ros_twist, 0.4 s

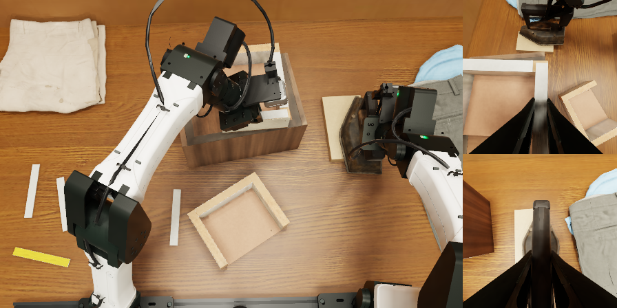R 374 -290 123, 56 -3 -83, -6 -100 0, 26. L 371 -29 201, 4 -55 -83, -100 -7 0, 18. Camera 27 23 907, 35 0 -94, -2 -100 -1

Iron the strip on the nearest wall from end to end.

right_twist: {linear: {x: 0.005, y: 0.078, z: 0.231}, angular: {x: -0.03, y: -0.06, z: 0.02}}
right_gripper: {position: 0.000}
left_twist: {linear: {x: -0.002, y: -0.001, z: 0.001}, angular: {x: -0.01, y: 0.00, z: 0.00}}
left_gripper: {position: 0.046}
